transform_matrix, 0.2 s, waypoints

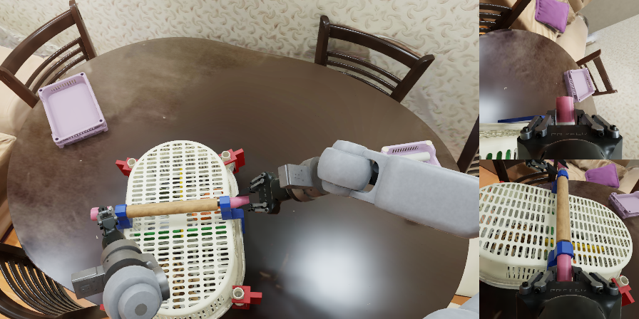R 429 -140 224, 33 59 -74, 94 -21 26, 24. L 498 170 223, 83 24 -50, 54 -12 83, 29. Camera 66 -25 1026, 50 -16 -85, -30 -95 0
right matrix: 0.003 0.943 0.333 0.429 0.783 -0.209 0.586 -0.140 0.622 0.259 -0.739 0.224; gripper: 0.024
left matrix: -0.135 0.541 0.830 0.498 0.963 -0.125 0.238 0.170 0.232 0.832 -0.505 0.223; gripper: 0.029

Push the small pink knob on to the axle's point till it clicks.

right matrix: 0.003 0.943 0.333 0.429 0.783 -0.210 0.586 -0.140 0.622 0.259 -0.739 0.224; gripper: 0.000
left matrix: -0.134 0.543 0.829 0.495 0.963 -0.126 0.238 0.160 0.234 0.830 -0.506 0.222; gripper: 0.000
